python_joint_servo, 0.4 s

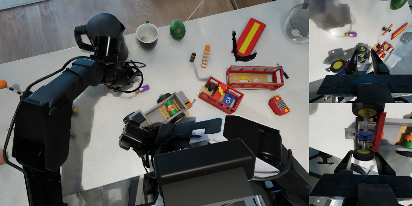R joints 63 133 -88 20 -22 34, 241 71 94, 22 18 -96, 39 -91 -9, 60. L joints -27 125 -104 29 -11 -49, 448 69 153, 21 -46 -86, 34 -80 50, 34. Camera 169 52 816, 26 -5 -96, -18 -98 0
right.servo_j([1.095, 2.318, -1.538, 0.343, -0.375, 0.588])
right.gripper.move(0.060)
left.servo_j([-0.468, 2.190, -1.807, 0.514, -0.193, -0.859])
left.gripper.move(0.034)

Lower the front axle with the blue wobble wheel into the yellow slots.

right.servo_j([1.087, 2.321, -1.537, 0.340, -0.368, 0.581])
right.gripper.move(0.018)
left.gripper.move(0.035)
